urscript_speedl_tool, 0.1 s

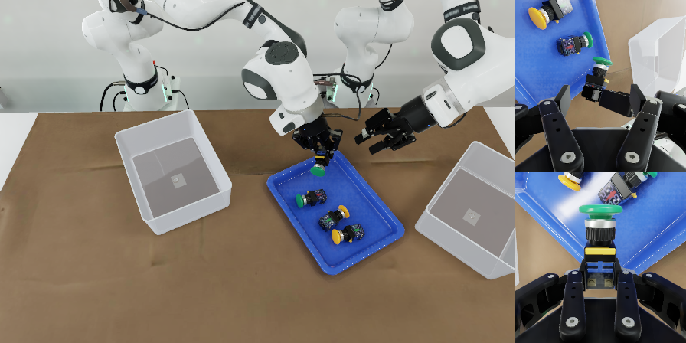R 201 749 581, 42 90 -6, -83 42 37, 32. L 277 650 533, -68 73 -5, -72 -68 -9, 66. Camera 874, 2 82 57, 100 -2 0

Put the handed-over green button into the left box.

speedl(in_tool([-0.022, -0.032, -0.034, 0.35, -0.22, -0.55]), a=5) # right
rq_move(254) # right
speedl(in_tool([-0.006, 0.004, 0.004, -0.02, 0.01, -0.01]), a=5) # left
rq_move(61) # left
